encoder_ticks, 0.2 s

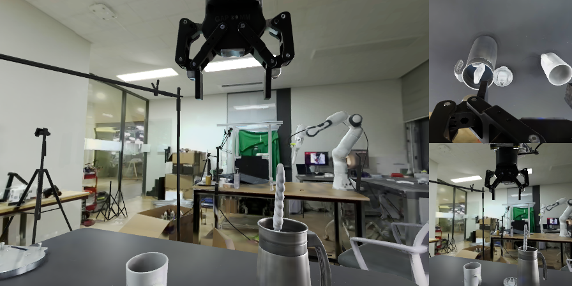R joints -1 -19 -23 -130 -1 118 -40, 444 -187 424, 13 6 -99, -30 95 2, 88. Camera 191 -277 344, 91 42 8, 42 -91 1
2039,1828,1789,564,2036,3395,1589,88

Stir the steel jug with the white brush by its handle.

2045,1895,1750,606,2080,3432,1511,88
